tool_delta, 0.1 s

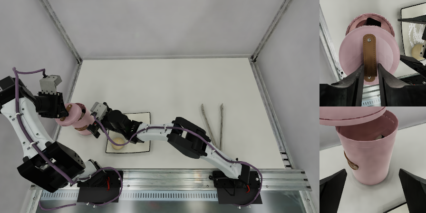R -333 732 351, -93 7 36, 36 1 93, 86. L -420 627 337, 17 85 50, 98 -9 -18, 21. Camera 846, -2 87 50, 100 3 0

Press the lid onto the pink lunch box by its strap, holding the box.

R497496503501499499499 L500500500500500500479
